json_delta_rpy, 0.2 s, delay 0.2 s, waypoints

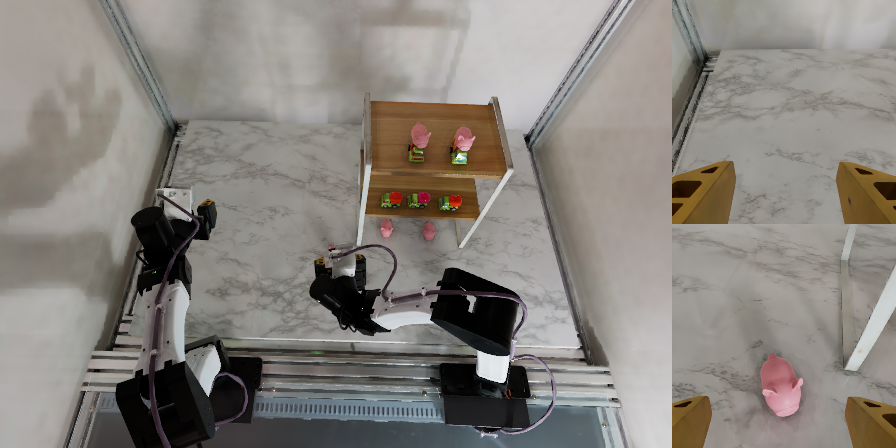R 269 37 70, 88 15 -45, 17 -99 0, 68. L 336 369 212, 93 -2 -36, -2 -100 0, 49. Camera -127 47 978, 48 0 -88, 3 -100 2

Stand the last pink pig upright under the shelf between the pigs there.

{"right": {"position": {"x": 26.0, "y": 9.6, "z": -24.4}, "rotation": {"roll": 0.1, "pitch": 0.1, "yaw": 0.0}}, "left": {"position": {"x": 0.0, "y": -0.6, "z": -0.6}, "rotation": {"roll": 0.6, "pitch": 0.5, "yaw": -0.4}, "grip": 0.54}}
